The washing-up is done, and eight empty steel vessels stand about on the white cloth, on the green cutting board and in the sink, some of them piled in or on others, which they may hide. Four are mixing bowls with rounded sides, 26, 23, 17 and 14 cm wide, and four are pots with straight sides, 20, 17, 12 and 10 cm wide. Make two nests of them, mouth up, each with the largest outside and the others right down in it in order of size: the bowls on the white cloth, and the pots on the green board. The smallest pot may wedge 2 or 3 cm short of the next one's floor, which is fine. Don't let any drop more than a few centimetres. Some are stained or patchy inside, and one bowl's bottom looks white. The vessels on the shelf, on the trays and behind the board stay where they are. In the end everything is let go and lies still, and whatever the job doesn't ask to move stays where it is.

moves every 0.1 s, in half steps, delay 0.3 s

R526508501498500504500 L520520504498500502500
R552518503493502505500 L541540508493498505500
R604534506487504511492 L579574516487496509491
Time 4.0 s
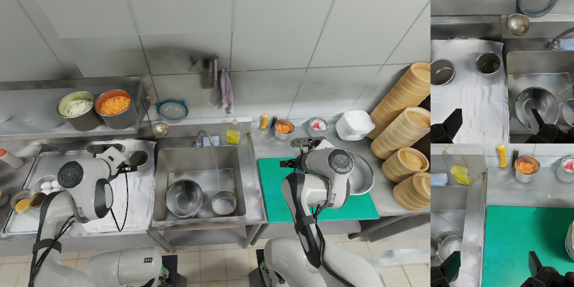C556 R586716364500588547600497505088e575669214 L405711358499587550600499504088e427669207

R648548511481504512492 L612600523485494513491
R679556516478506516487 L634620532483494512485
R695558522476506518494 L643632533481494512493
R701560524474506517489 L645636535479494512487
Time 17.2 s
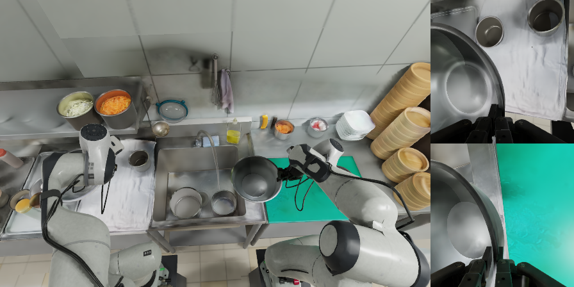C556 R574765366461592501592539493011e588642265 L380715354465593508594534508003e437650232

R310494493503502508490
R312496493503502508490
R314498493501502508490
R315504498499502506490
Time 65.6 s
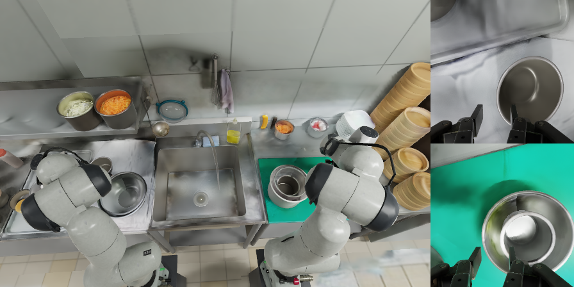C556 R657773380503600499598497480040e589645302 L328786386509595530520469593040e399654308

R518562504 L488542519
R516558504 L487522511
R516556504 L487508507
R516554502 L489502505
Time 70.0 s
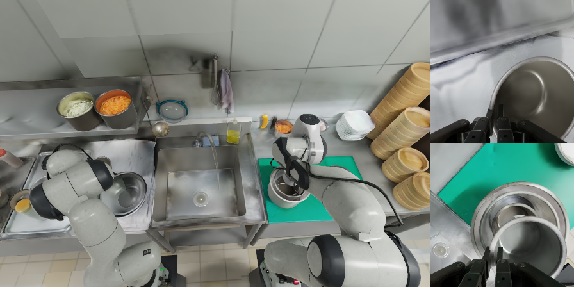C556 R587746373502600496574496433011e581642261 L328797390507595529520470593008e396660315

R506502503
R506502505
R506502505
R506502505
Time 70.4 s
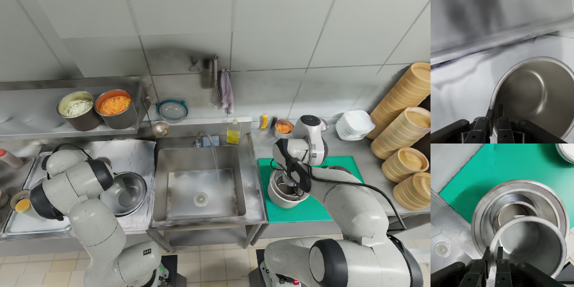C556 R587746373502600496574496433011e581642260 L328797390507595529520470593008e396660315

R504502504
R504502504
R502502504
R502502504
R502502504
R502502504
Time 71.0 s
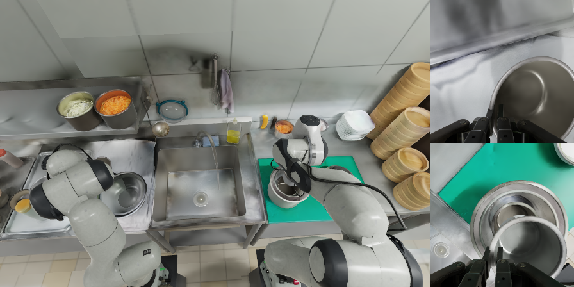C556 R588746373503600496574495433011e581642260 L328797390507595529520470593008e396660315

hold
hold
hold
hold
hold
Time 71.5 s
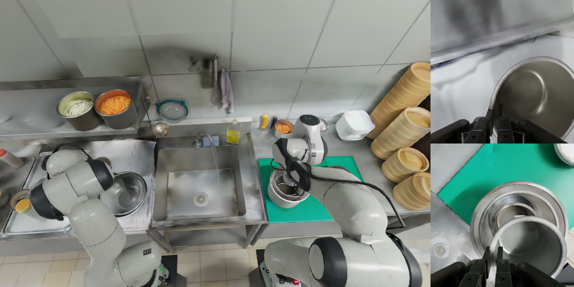C556 R588746373503600496574495433011e581642261 L328797390507595529520470593008e396660315

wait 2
R498520498
R500540496
R500564496
R500582496504500500490
R502592496
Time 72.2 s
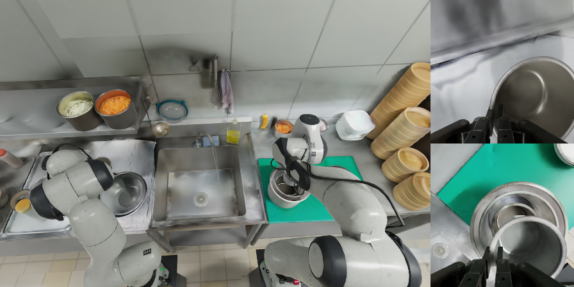C556 R588748373503600495574494433011e581641263 L328797390507595529520470593008e396660315

R503592494
R505592494506500503490
R506592497506500505490
R506586497507500507490
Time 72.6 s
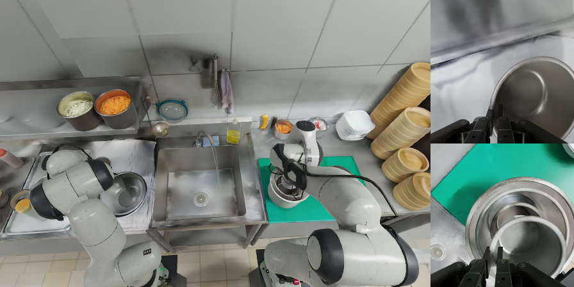C556 R587760373503600495574495433011e581641267 L328797390507595529520470593008e396660315

R506582497507500509490
R502566496507498509490
R498554498505498507490
R494534499505496507490
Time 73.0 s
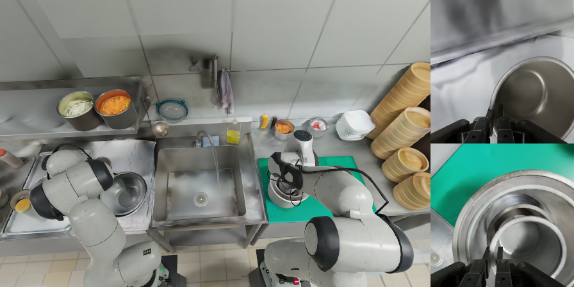C556 R588771372502600497573496432011e581640273 L328797390507595529520470593008e396660315

R492518499503496506490
R492510499503498506490
R494508497503498506490
R494508497503498506514
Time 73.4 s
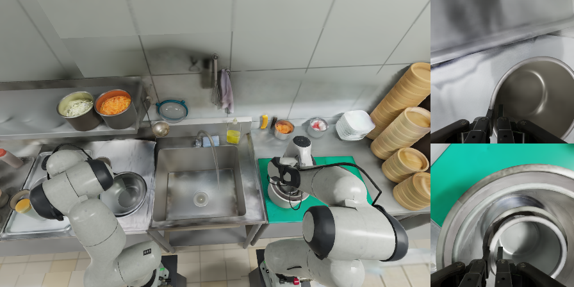C556 R589777372502600498573497432011e581640277 L328797390507595529520470593008e396660315

R494508497503498506510
R494508497503498506510
R496508496504498504500
R499478494
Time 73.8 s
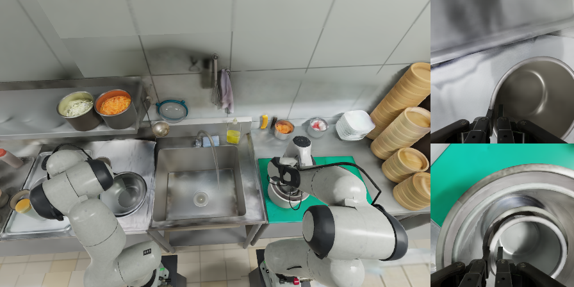C556 R589777373501600498574498432018e581640278 L328797390507595529520470593008e396660315

R497448494
R507414493500498502500
R519382494502496502500
R571382497506490505510
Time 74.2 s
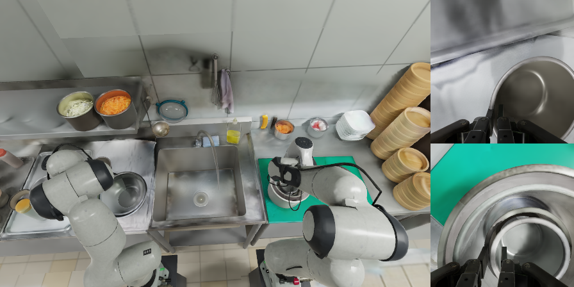C556 R588777373500600499574500433021e581640276 L328797390507595529520470593008e396660315

R621396494507484507510
R668432489507480507517
R692462487507478507508
R698486490505476507509
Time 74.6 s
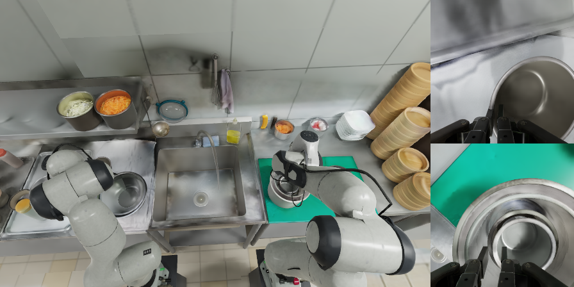C556 R594765374497600501577503437030e583641270 L328797390507595529520470593008e396660315

R697500496503474506500
R697512504501474508500
R700520510497474508500
R704524512495472506500
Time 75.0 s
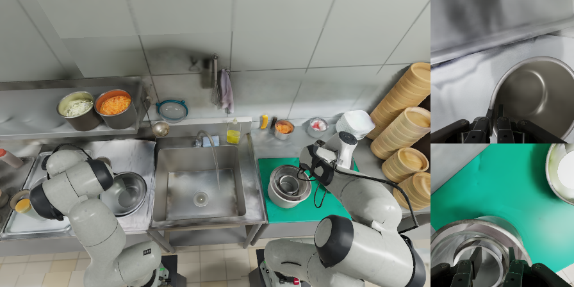C556 R622761372490599508584512448040e587641270 L328797390507595529520470593008e396660315

R706526513493472505500
R706530513493472505500
R706534513491470507500
R700544512491470507500
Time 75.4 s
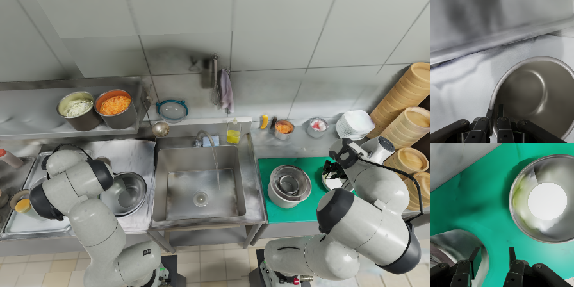C556 R654764372483598512590521462040e592644290 L328797390507595529520470593008e396660315

R692552513491472509500
R647558515491478509500
R605562515493482511500
R557542516495488510500
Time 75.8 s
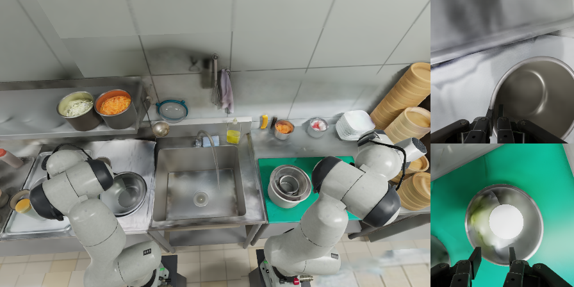C556 R683769372479597509594522475040e600654313 L328797390507595529520470593008e396660315

R523516514497494508500
R505494513499496506500
R495482510
R493480505501500506500
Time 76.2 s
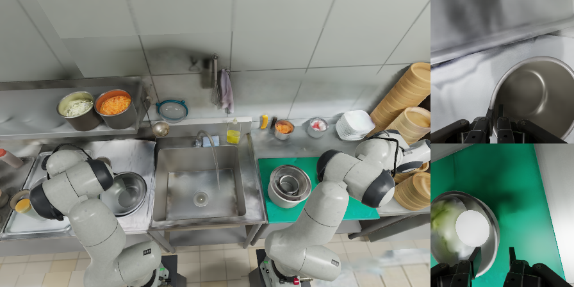C556 R694778372477597504595523479040e609664324 L328797390507595529520470593008e396660315

R492484503499500506500
R494488501
R496492500
R496496498
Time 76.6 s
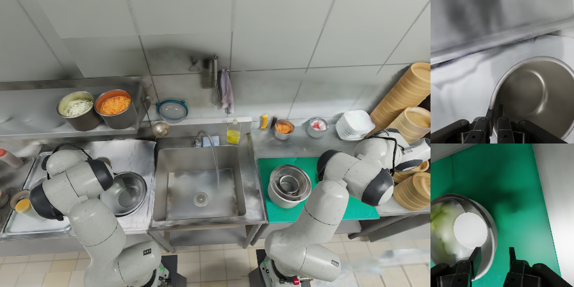C556 R694776374476597505595524480040e610665325 L328797390507595529520470593008e396660315

R498498498
R496498498
R498498498
R498498498
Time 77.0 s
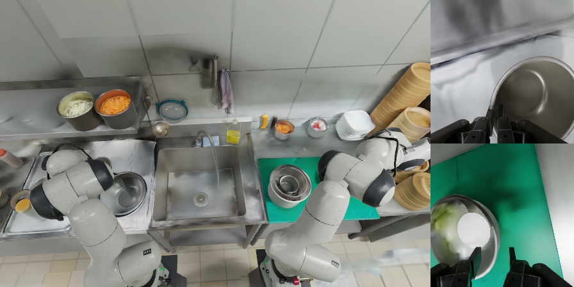C556 R694776374475597505595526481040e610665324 L328797390507595529520470593008e396660315

R498498496
R498496496
R498496496
R498498498
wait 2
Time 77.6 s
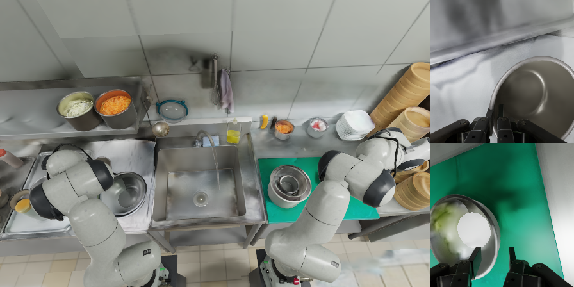C556 R694775374475597504595525480040e610665324 L328797390507595529520470593008e396660315

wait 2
R490522497
R484542498
R480560500
R482572502
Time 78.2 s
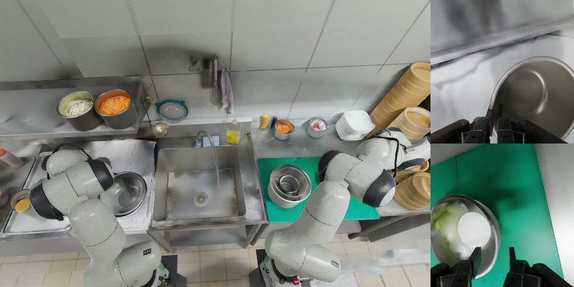C556 R693776373474597504594526480040e610665324 L328797390507595529520470593008e396660315

R488568503
R493562505
R503546506
R511532507
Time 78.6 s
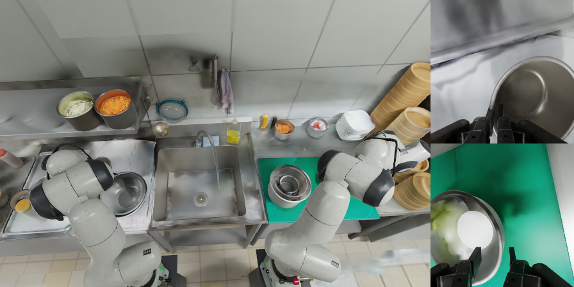C556 R689784373474596503594526480040e610665325 L328797390507595529520470593008e396660315

R515524508
R517520508
R517520508
R516518506
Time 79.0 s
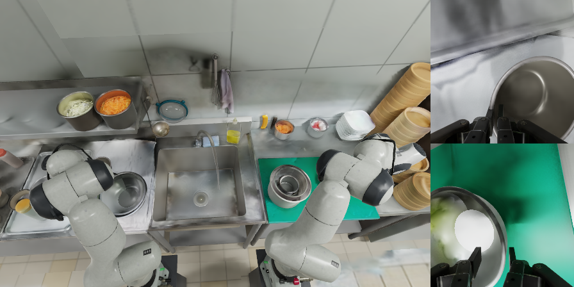C556 R688786373474597503594526480040e610666325 L328797390507595529520470593008e396660315

R512514503502498498460
R510508501502498500460
R508500501502498500461
R506496501500498500476
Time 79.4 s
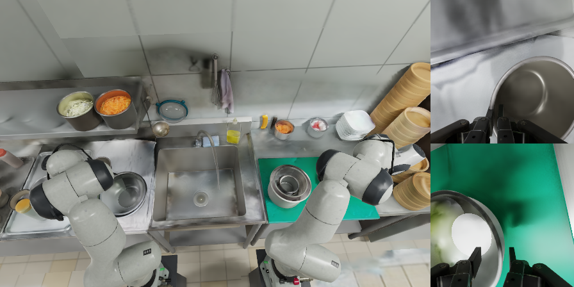C556 R688789374475597504594526479039e610666326 L328797390507595529520470593008e396660315

R504494502500500500491
R500494502500500500491
R496496502500500502491
R496496500
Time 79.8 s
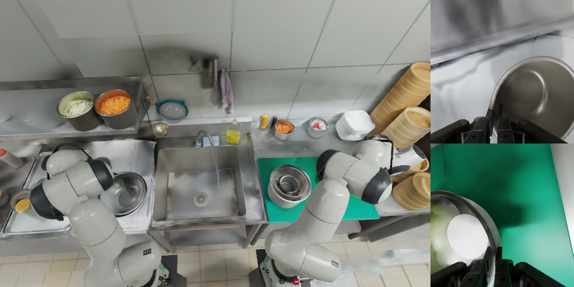C556 R690789374475597505595525480009e611667327 L328797390507595529520470593008e396660315

R494498499
R496498498
hold
hold
